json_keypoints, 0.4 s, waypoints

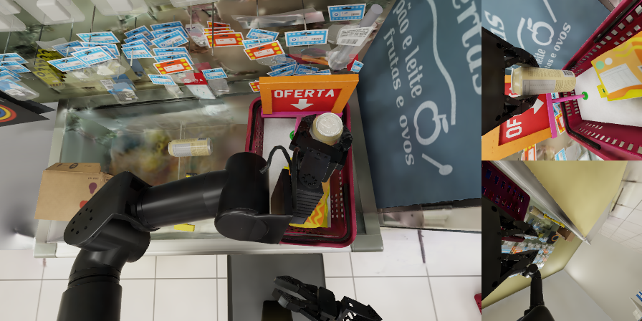R 110 -10 116, 38 92 11, -57 14 81, 34. L 507 -140 331, 73 -37 -57, 46 89 1, 64. Camera 296 -6 882, 24 12 -96, -1 -99 -13
{"right": {"points": [63.9, -119.7, 102.9, 125.3, -13.4, 94.5, 94.5, -6.0, 138.5]}, "left": {"points": [419.9, -95.1, 399.8, 526.6, -102.1, 331.0, 488.3, -176.9, 330.6]}}

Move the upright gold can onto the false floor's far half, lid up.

{"right": {"points": [63.8, -119.9, 103.0, 125.4, -13.7, 93.9, 94.0, -6.0, 138.8]}, "left": {"points": [427.3, -98.1, 319.5, 524.4, -123.7, 250.4, 504.4, -162.3, 250.2]}}
